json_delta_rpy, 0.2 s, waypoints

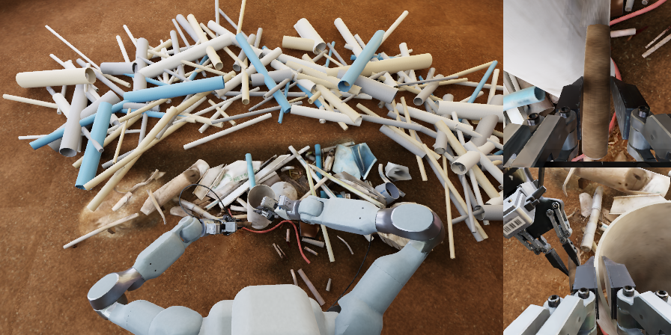R 450 1 408, 25 68 -69, 94 -34 0, 8. L 430 59 270, 23 -73 -65, -94 2 -35, 22. Camera 72 42 1576, 45 -3 -89, -5 -100 1

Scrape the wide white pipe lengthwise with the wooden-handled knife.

{"right": {"position": {"x": -0.1, "y": 0.1, "z": 0.0}, "grip": 0.00}, "left": {"position": {"x": 3.2, "y": -1.3, "z": -2.4}, "grip": 0.00}}
